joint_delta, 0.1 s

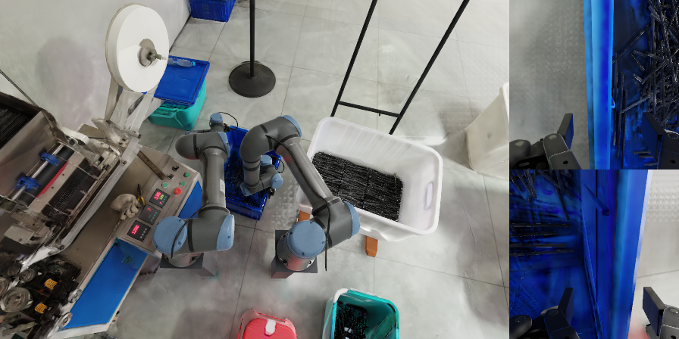R joints -62 -178 -95 -14 96 44, 424 -115 215, -30 -4 -95, -29 -95 13, 63. L joints -82 -192 -36 -49 91 25, 748 185 213, -13 -2 -99, -30 -95 6, 62. Camera -197 -46 1778, 46 0 -89, 3 -100 2

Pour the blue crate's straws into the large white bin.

R500495504500500500499 L500493510497501500501
